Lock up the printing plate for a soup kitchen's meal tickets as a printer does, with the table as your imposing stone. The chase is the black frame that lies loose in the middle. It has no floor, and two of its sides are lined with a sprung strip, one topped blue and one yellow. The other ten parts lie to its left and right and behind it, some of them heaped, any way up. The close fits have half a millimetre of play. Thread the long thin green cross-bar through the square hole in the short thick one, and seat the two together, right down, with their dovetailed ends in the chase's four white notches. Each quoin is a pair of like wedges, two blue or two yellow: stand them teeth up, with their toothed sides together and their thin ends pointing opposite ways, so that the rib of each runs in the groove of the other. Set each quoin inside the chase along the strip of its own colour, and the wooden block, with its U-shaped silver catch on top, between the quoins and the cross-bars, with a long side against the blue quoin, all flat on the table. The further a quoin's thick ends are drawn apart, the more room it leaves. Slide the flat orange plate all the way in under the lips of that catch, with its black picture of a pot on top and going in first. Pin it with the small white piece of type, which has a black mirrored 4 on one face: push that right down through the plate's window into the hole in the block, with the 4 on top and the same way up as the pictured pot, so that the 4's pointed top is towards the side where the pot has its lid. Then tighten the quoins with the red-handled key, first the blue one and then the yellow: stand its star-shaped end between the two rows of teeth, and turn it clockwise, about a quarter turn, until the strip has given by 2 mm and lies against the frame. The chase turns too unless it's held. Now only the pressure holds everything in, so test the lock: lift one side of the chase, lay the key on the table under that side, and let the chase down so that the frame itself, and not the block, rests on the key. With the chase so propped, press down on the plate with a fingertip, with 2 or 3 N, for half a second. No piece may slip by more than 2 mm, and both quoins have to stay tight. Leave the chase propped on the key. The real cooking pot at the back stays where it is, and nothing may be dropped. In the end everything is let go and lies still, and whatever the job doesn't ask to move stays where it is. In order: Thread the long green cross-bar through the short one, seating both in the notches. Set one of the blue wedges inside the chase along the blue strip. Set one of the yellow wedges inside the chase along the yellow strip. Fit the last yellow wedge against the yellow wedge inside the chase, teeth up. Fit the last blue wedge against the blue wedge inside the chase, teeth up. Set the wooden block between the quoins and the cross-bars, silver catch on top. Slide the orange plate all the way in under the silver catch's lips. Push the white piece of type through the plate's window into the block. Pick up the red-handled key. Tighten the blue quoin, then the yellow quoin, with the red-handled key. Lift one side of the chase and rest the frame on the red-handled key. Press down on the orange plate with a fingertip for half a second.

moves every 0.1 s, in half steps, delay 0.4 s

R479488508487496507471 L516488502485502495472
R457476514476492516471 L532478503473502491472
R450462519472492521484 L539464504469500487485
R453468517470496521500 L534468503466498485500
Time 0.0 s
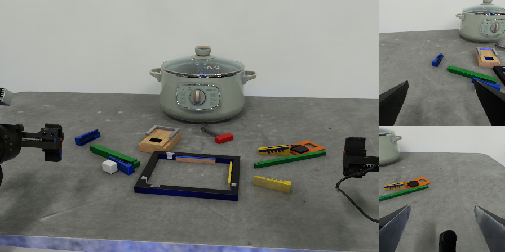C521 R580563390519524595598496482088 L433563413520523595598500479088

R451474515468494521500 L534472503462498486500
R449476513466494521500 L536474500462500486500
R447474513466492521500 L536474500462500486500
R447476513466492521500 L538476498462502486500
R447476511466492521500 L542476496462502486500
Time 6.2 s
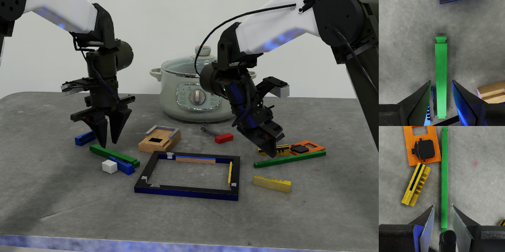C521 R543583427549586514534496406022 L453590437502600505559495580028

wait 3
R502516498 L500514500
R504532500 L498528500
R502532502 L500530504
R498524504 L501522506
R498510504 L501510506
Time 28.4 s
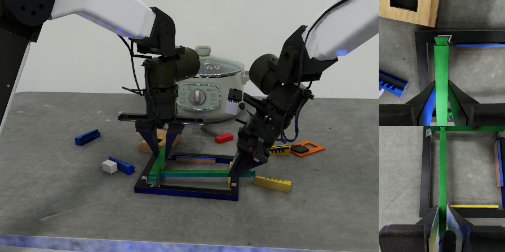C521 R517581403449585511516497599010 L486591422505600502599496487016

L504500502
L504500502
L504500500
L506498499
L506498499
L504498500
L504498500
L506498499
L506498499
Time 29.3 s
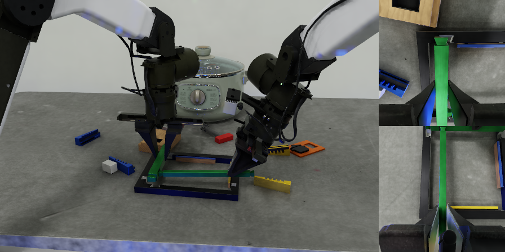C521 R516581403450586512516496599010 L485591422504600502599496487016

R506502499 L506498499
R510502499 L506498499
R516502496 L504498500
R520502494
R514502495
R510504495 L494500501
R508504495 L494502499
R508504495 L494502499
R508504495 L492502501
R508504495 L494500501
R506504495 L494500501
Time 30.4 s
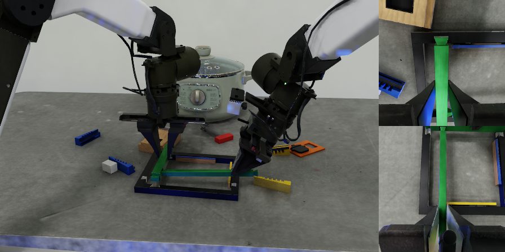C521 R518580403450585513516495599010 L487590422507600502599494486016

R506504495 L492502501
R506502497 L492502503
R506502497 L492500503
R506504497 L492502503
R504502498 L492502503
R504502498 L492500503
R504502498 L492500503
R504502498 L494500503
R504504498 L494500503
R504504498 L494500503
R504504500 L496500502
R504504500
R504502500
R504502500
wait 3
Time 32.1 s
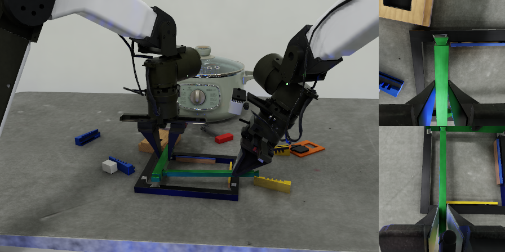C521 R518580402449585512516496599010 L487590421507600501599494486016

hold
hold
hold
hold
R500498502
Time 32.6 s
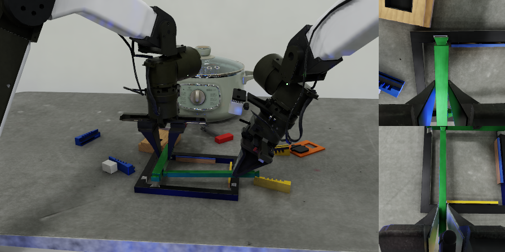C521 R519581402449585512516496599010 L487590422506600502599494486016

R500496504
R498496504
R494498505
R494500505
R492498505
R492498503
R492498499
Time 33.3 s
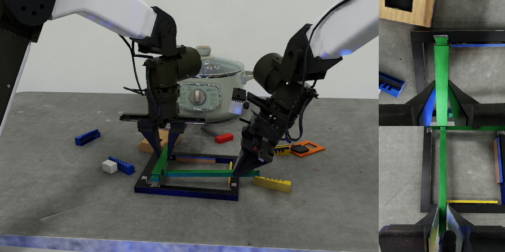C521 R519580403450586512516496599010 L487590422506600502599494486016

R494498503
R494496505
R497498506
R497500506
R496502504
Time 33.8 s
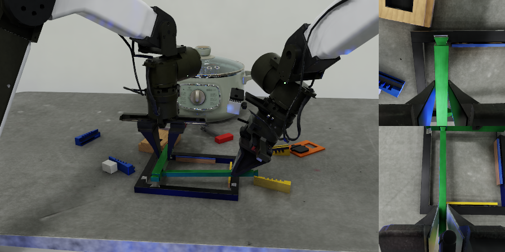C521 R518580403450586512516496599010 L487590422506600502599494486016

R496502502
R494500501
R494498501
R490496501
R488496503
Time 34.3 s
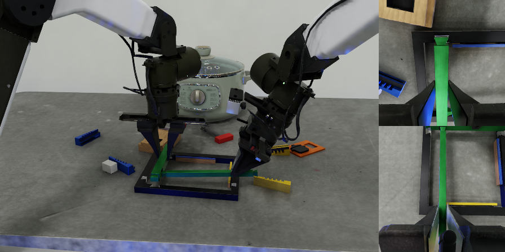C521 R518581403450586511516496599010 L487590422506600502599495486016

R488496503
R490496503
R492496503
R492496503
R492498503
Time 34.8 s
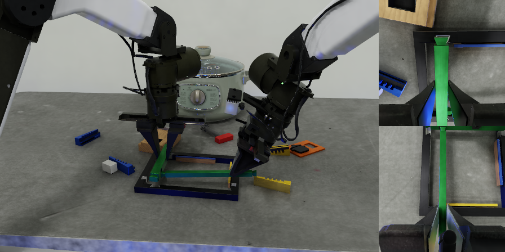C521 R517581403451586512516496599010 L486590422505600502599496486016

R492498503
R494498503
R494496501
R494496501
R494498501
R496498500
R496498500
R496498500
R496498500
R496498500
R496498500
R496498500
R502496500
R510494499
R508496497
R503496494
R500494498
R500490502
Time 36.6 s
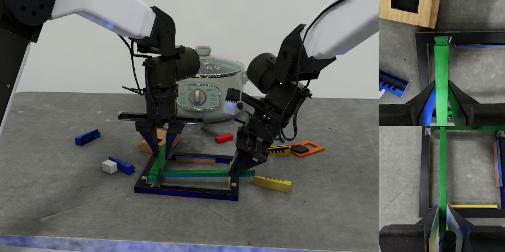C521 R517581403451586512516496599010 L486590422505600502599495486016

R498494504 L496500500
R499498508 L496500500
R498502504
R500504500
R500500498
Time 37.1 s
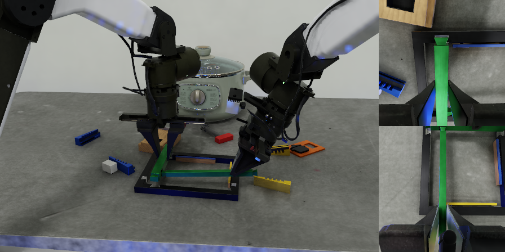C521 R518580403451586512516496599010 L487590422506600501599494486016

R500494498
R498494500
R494496503
R494496503
R496496502
